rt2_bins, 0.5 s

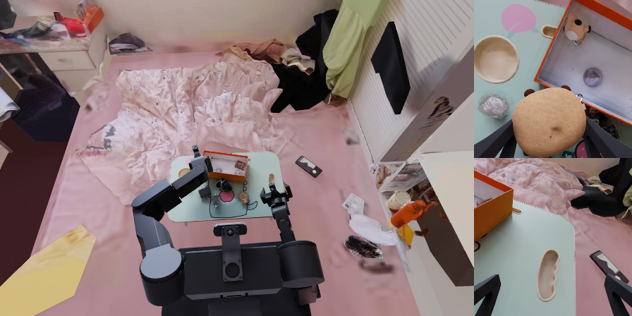R 442 -222 101, 94 1 -34, 12 -95 29, 99. L 549 128 128, 37 2 -93, 22 -97 7, 57. Camera -150 -9 1304, 54 -3 -84, -7 -100 -1

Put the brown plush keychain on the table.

0 128 128 128 128 128 128 2 96 157 119 129 127 131 128
